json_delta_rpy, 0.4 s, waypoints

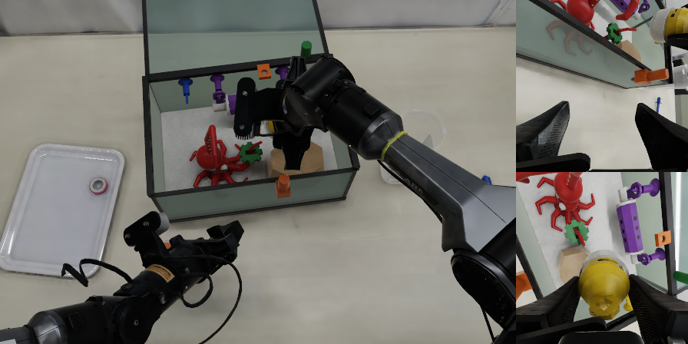R 379 -39 197, 35 12 -93, 93 -10 34, 52. L 204 74 145, 62 -46 -64, 13 -75 65, 73. Camera 3 4 852, 40 1 -92, -2 -100 -1

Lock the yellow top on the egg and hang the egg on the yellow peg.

{"right": {"position": {"x": 48.3, "y": -11.4, "z": -58.7}, "rotation": {"roll": -10.0, "pitch": 4.7, "yaw": 5.4}, "grip": 0.11}, "left": {"position": {"x": -0.3, "y": 10.3, "z": -14.1}, "rotation": {"roll": 19.6, "pitch": -5.0, "yaw": -22.1}, "grip": 0.72}}
